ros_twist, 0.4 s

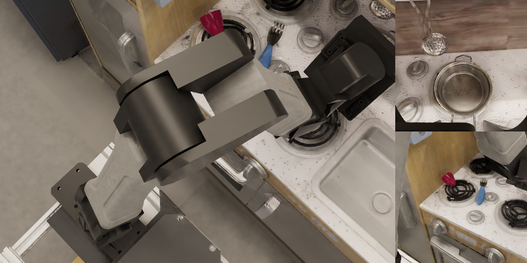R 449 -116 45, 81 -6 -58, -7 -100 -1, 62. Camera 61 -137 824, 18 17 -97, 70 -71 0

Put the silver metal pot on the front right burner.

twist: {linear: {x: -0.001, y: 0.000, z: -0.001}, angular: {x: 0.00, y: 0.00, z: -0.01}}
gripper: {position: 0.062}
